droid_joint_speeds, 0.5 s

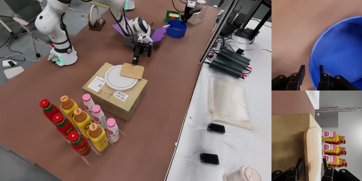R joints 20 37 14 -107 -72 81 58, 559 -473 165, 22 -96 -18, 5 -18 98, 45. L joints -6 41 -7 -86 5 126 22, 697 405 86, -2 -1 -100, -58 -82 1, 30. Camera 846 -1122 841, -22 55 -80, 90 44 6

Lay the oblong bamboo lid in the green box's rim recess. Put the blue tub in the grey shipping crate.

[0.00, 0.00, 0.00, 0.00, 0.00, 0.00, 0.00, 0.48, 0.00, 0.02, 0.00, 0.00, 0.00, 0.02, 0.00, 0.65]
